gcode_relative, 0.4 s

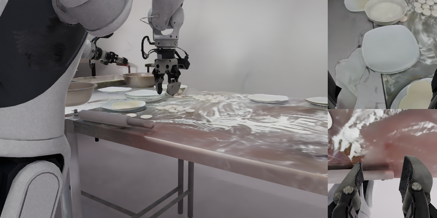R 366 -162 109, 0 -1 -100, -1 -100 1, 50. L 553 239 198, 95 -15 -29, -17 -99 -4, 120. Camera -444 -743 257, 79 58 -20, 59 -81 0

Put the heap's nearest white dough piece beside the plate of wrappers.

T1 G91 G1 X-0.9 Y-6.5 Z2.7 A0.0 B0.0 C0.0 S50.5
